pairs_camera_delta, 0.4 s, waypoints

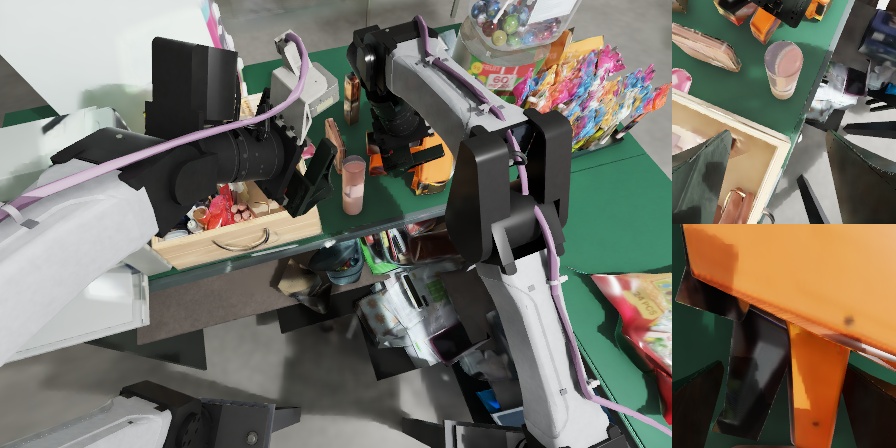R 113 -138 680, 40 25 88, 16 93 -33, 87. L -33 -71 488, 66 -18 73, 62 69 -39, 72. Camera 571, -3 -45 -89

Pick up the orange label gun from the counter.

R: position x=+0 y=+0 z=+0 rotation rx=+0.4 ry=-0.4 rz=+0.0 grip=+1 | L: position x=+0 y=+0 z=+0 rotation rx=+0.1 ry=-0.1 rz=+0.0 grip=-1
